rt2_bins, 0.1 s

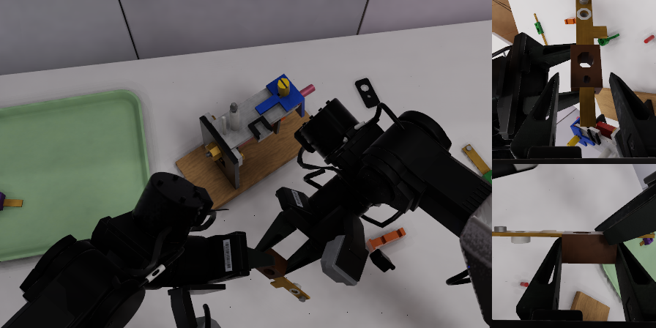R 220 -6 183, -42 78 -47, 48 62 61, 40. L 216 17 203, 1 -75 -66, 7 66 -74, 41. Camera 71 47 912, 36 -5 -93, -14 -99 0

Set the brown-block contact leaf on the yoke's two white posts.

0 128 128 128 128 128 128 255 128 126 127 128 128 128 145
